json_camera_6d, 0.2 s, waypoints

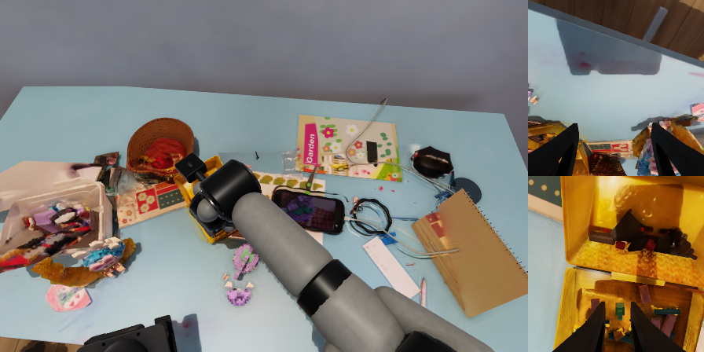R -98 74 610, -26 25 93, 72 -59 36, 20. L -173 238 434, -10 17 98, -96 23 -14, 57. Camera 597, 1 -49 -87
{"right": {"position": [-0.098, 0.074, 0.610], "rotation": [-0.644, -0.765, 0.028, 0.721, -0.594, 0.358], "gripper": 0.020}, "left": {"position": [-0.173, 0.238, 0.434], "rotation": [0.246, 0.959, -0.142, -0.964, 0.227, -0.139], "gripper": 0.057}}

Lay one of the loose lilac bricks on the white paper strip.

{"right": {"position": [-0.096, 0.067, 0.597], "rotation": [-0.644, -0.764, 0.032, 0.722, -0.593, 0.357], "gripper": 0.021}, "left": {"position": [-0.173, 0.238, 0.434], "rotation": [0.247, 0.959, -0.142, -0.964, 0.227, -0.139], "gripper": 0.059}}
